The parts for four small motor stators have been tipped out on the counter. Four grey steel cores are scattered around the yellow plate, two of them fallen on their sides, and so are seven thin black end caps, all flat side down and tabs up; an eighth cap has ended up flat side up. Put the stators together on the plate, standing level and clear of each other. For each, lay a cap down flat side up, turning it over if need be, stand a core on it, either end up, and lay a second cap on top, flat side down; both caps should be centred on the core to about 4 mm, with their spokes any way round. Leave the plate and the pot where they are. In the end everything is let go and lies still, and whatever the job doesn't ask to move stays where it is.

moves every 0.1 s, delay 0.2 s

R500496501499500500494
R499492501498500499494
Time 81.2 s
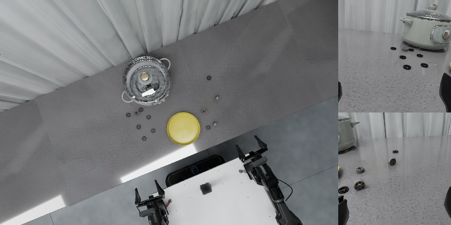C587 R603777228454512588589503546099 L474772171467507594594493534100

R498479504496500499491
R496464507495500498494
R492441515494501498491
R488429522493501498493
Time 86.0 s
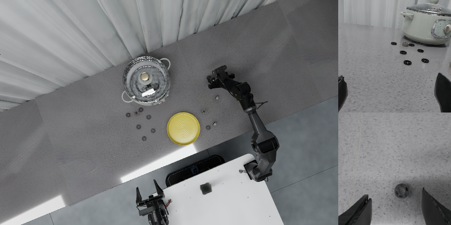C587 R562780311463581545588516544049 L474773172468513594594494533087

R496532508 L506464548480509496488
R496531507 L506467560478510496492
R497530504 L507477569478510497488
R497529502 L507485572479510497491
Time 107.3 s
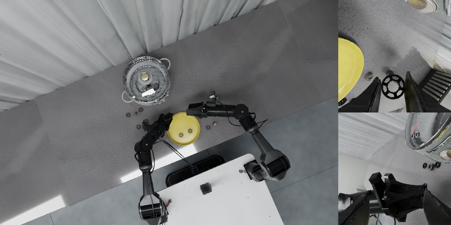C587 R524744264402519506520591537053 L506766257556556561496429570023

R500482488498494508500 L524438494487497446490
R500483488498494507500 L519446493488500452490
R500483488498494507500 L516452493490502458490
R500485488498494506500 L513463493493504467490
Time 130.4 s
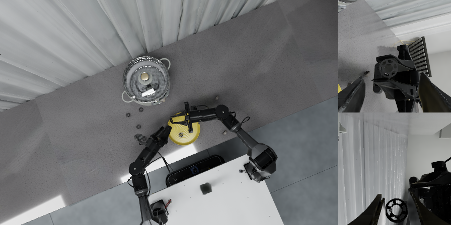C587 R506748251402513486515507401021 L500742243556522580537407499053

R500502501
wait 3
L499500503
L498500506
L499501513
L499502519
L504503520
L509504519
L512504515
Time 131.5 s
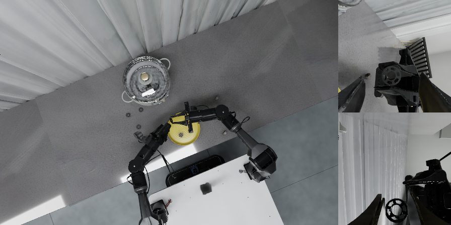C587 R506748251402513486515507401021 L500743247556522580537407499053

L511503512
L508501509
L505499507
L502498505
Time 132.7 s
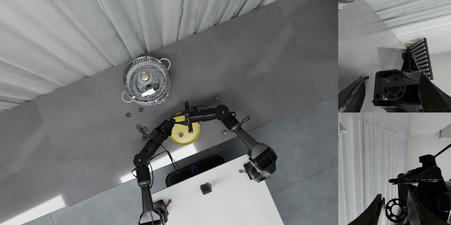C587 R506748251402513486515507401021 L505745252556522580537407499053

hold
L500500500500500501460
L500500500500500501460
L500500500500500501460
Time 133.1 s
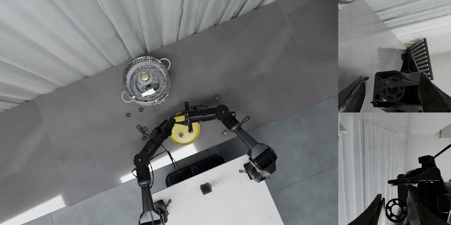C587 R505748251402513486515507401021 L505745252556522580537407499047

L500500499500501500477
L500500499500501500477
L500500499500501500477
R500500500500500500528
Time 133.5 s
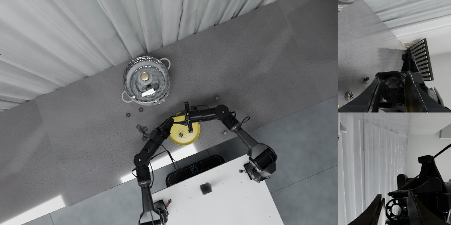C587 R505748251402513486515507401021 L505745252556522580537407499023

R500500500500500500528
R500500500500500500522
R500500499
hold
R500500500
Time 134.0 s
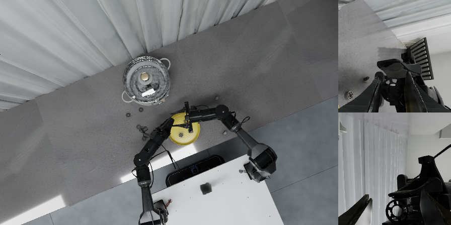C587 R506748251402513486515507401047 L505745252556522580537407499023

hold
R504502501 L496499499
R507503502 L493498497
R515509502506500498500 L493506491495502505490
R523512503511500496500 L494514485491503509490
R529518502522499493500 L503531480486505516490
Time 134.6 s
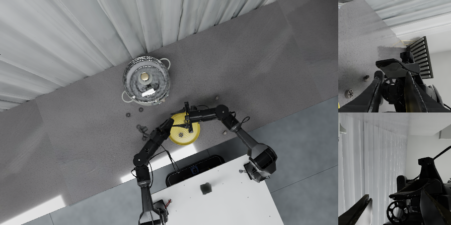C587 R506749251402514486515508401047 L504745251557522579538407499023

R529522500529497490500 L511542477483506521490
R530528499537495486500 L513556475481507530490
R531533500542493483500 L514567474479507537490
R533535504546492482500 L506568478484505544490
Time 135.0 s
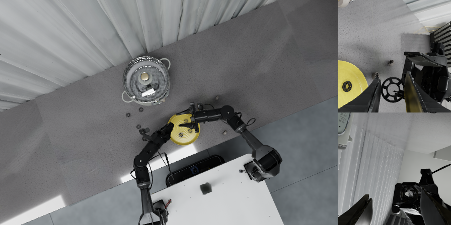C587 R514755251404525487520529406047 L506755245557545569554416510023

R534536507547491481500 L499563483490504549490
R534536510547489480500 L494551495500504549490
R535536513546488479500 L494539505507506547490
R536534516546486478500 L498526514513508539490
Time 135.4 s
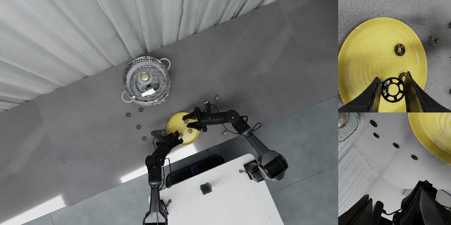C587 R524765249412547492539563433047 L511776235536580548586452515023

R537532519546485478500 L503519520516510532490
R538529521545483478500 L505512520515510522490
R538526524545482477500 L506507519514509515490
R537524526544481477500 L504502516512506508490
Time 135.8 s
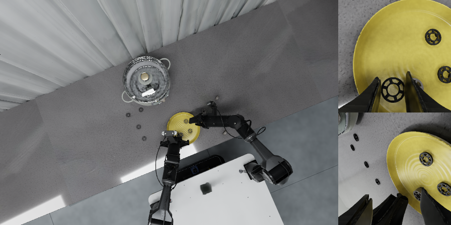C587 R535775250424565501564574478047 L512787234506587549599490505023

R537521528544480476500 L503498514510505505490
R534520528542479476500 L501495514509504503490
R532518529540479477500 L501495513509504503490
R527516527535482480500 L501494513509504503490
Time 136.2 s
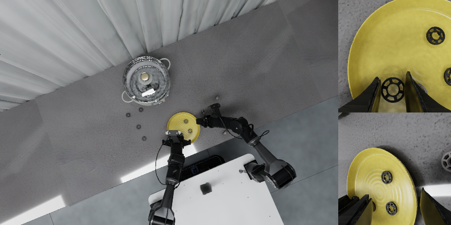C587 R546781254438578514578557527047 L513789235502586551600497501023

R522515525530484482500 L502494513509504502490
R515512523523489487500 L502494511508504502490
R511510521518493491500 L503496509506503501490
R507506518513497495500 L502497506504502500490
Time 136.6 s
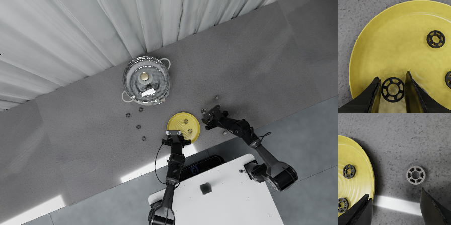C587 R554787257449583524576530558047 L513789237501584554600499500023

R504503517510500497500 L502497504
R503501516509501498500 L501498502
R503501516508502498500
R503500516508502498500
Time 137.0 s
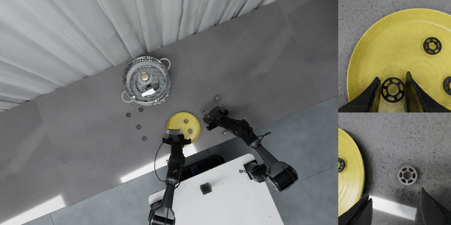C587 R556788258451583526573522564047 L514788238502582557600500498023

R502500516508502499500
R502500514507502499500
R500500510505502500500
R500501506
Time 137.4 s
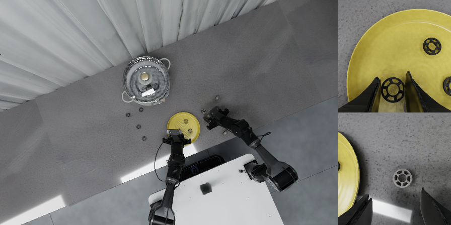C587 R557788260453583530573518565047 L514788238502582557600500498023

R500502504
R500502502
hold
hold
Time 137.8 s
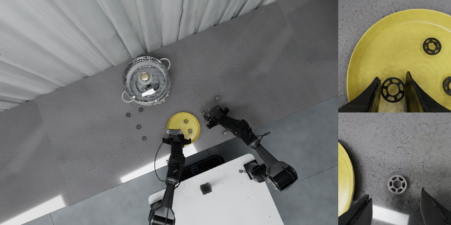C587 R557788262453582533574516565047 L514788238502582557600500498023

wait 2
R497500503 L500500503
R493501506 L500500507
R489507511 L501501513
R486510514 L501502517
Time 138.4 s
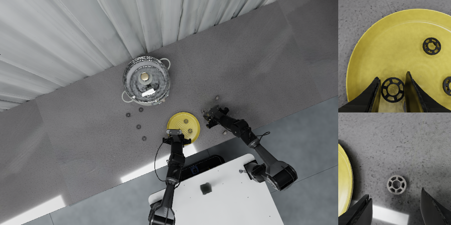C587 R556789263453582533574516565047 L514788239502582557600500497023

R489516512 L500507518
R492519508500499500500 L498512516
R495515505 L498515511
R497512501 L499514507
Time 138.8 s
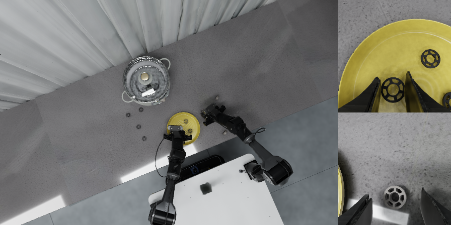C587 R554795266454583532575516564047 L515790244502582557600500497023

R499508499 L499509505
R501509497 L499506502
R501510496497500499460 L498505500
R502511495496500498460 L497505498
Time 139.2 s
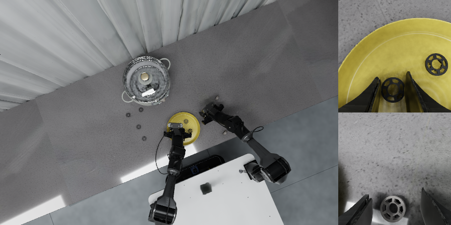C587 R552797268453581534574515565047 L515794246503582557600499496023

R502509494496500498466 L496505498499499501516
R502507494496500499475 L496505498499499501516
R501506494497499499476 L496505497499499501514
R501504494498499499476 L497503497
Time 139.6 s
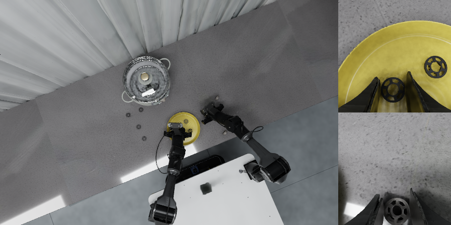C587 R552797268453581535574516565025 L515795247503582558600499496031

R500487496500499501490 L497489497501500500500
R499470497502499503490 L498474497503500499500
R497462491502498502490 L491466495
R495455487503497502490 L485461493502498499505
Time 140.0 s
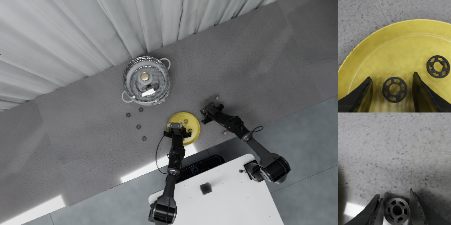C587 R552797268453581534574516565025 L515794247503581558600499497038

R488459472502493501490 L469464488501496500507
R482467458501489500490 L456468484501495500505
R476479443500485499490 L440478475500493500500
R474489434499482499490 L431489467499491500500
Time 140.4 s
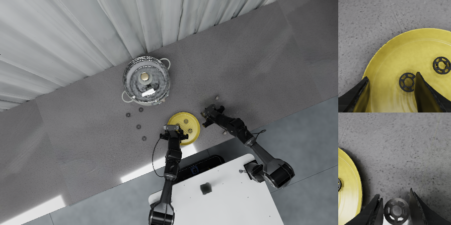C587 R550786263450580533571515569025 L508785244501581559600499500044

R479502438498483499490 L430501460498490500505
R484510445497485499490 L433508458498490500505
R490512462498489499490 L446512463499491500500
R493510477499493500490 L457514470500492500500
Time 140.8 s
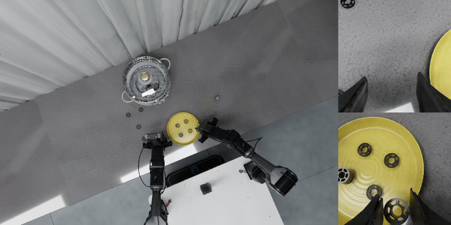C587 R542785243447582522557516581025 L485783232494582557599500511048

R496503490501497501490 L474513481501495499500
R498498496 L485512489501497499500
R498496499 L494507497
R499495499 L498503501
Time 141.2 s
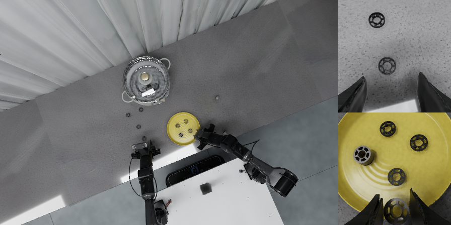C587 R540789235446583517551516585025 L471788221489583554598501519049

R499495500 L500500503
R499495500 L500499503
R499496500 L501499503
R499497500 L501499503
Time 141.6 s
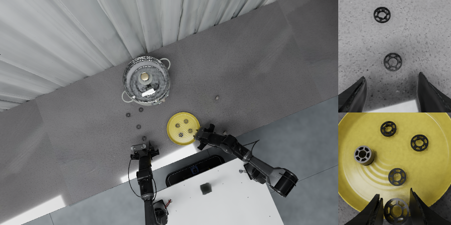C587 R540789235446583517551516585025 L470789221488583555598501519049

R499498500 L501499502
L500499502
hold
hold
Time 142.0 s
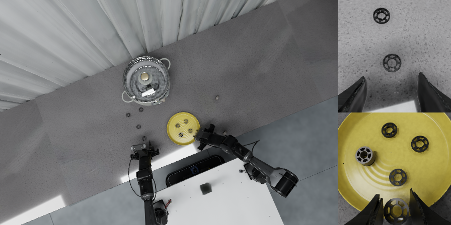C587 R540788235446582517551516585025 L471789221489583555598500519049

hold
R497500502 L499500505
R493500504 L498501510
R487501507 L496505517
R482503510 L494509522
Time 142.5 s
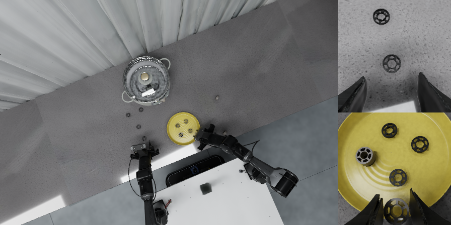C587 R540788235445582517551516585025 L470789221489583555598500519049

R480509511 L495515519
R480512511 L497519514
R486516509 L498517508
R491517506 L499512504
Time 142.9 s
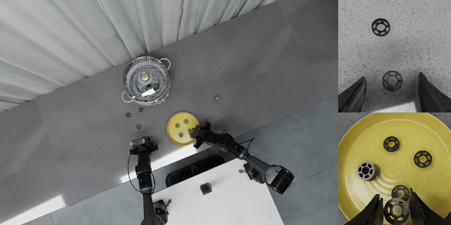C587 R534788238445582517551516585025 L469792227489583555598500520049

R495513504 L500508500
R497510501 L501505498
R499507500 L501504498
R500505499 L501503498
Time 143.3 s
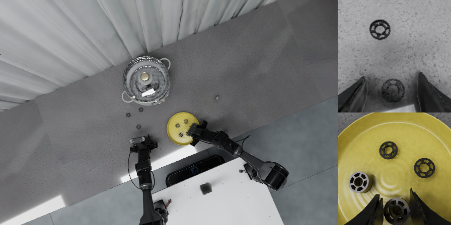C587 R531793240445582518551516584025 L469795229489582556598500520049

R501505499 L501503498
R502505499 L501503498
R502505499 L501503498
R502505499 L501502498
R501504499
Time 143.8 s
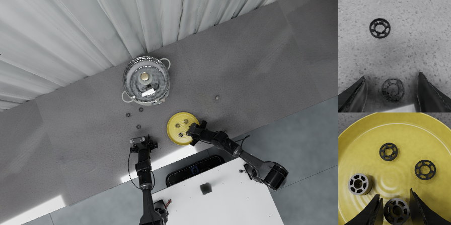C587 R531793240445582518551516584025 L469796229489582556598500520049

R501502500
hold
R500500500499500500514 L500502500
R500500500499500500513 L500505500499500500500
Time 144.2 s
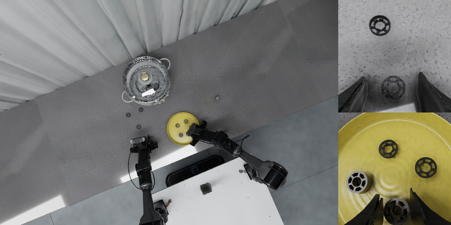C587 R531794240445582517551516585025 L469796228489583555598500520049

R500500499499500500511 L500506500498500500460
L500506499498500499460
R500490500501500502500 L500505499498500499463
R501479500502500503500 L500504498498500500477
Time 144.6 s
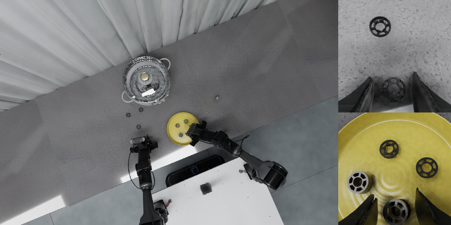C587 R531794239445582517551516585037 L469796229489582556598500520030

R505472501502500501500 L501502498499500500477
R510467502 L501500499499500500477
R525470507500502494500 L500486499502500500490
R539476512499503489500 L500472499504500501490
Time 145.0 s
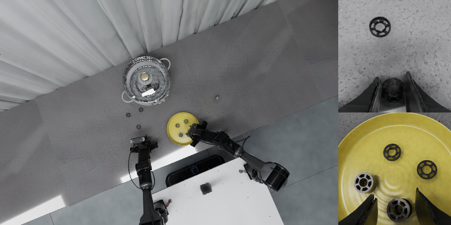C587 R531790239444581517550516585037 L469796229489582556598499520023

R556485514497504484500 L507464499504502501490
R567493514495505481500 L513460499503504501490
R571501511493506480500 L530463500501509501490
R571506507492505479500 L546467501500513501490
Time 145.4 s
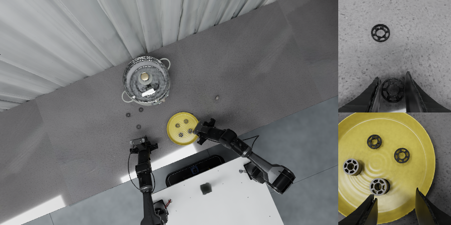C587 R543783243454587517554512584037 L469790229489581558598499520023

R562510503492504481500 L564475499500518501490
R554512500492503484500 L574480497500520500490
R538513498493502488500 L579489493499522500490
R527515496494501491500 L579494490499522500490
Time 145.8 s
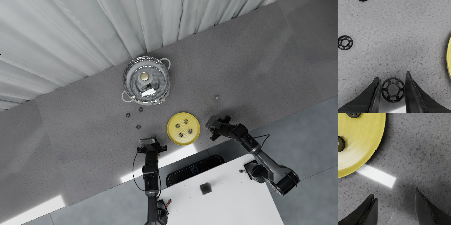C587 R563784246473595513561507579037 L485782229498581559600500505023

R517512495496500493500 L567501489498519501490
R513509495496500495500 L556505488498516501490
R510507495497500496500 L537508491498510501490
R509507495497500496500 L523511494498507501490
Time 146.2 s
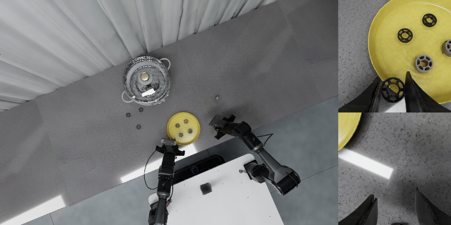C587 R569786246478597510562506578037 L509782226512581557598499481023

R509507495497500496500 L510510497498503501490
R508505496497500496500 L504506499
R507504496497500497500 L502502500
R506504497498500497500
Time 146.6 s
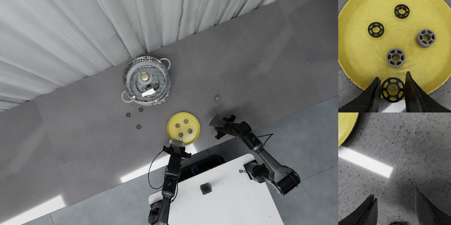C587 R570787246479597510563506578037 L517784224515583554597499474023

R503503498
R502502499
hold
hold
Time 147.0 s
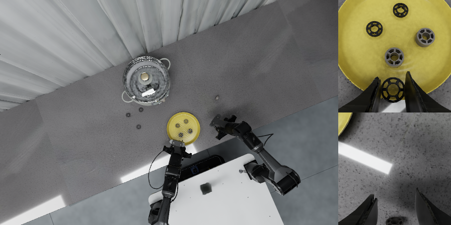C587 R572787245481598508563505578037 L517785224515583554596499473023

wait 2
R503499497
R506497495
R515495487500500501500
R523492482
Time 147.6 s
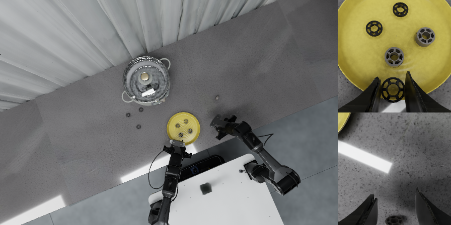C587 R572788244482598508563505578037 L517785224515583554596500473023

R529495475501499502500
R530501471
R523504475
R515505483
